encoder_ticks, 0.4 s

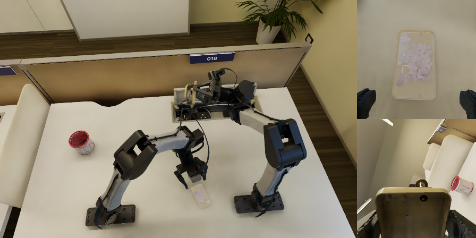R joints 12 101 61 61 -68 90, 383 -69 322, 15 98 13, 34 7 -94, 52. L joints -56 124 86 -64 45 109, 103 -49 51, -67 -26 -69, -36 93 0, 76. Camera -153 32 969, 53 -3 -84, -8 -100 -1
2182,3200,2742,2744,1269,3073,52,1416,3464,3027,1315,2558,3284,76

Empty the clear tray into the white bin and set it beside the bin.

2182,3200,2742,2743,1269,3073,10,1410,3466,3034,1291,2576,3292,77
